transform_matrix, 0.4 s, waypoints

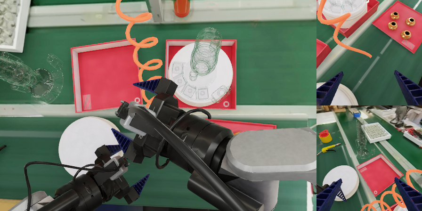R 360 128 342, 37 81 -47, 91 -41 1, 103. L 229 141 134, 41 -58 -70, -78 -62 6, 103. Camera 306 7 852, 12 10 -99, 2 -99 -10
right matrix: 0.180 0.913 0.367 0.360 0.429 -0.409 0.805 0.128 0.885 0.013 -0.465 0.342; gripper: 0.103
left matrix: 0.467 -0.784 0.410 0.229 -0.528 -0.619 -0.581 0.141 0.709 0.055 -0.703 0.134; gripper: 0.103

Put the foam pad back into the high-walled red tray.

right matrix: 0.116 0.966 0.229 0.317 0.490 -0.257 0.833 0.153 0.864 0.015 -0.503 0.246
left matrix: 0.671 -0.319 0.670 0.238 -0.090 -0.931 -0.354 0.253 0.736 0.177 -0.653 0.126
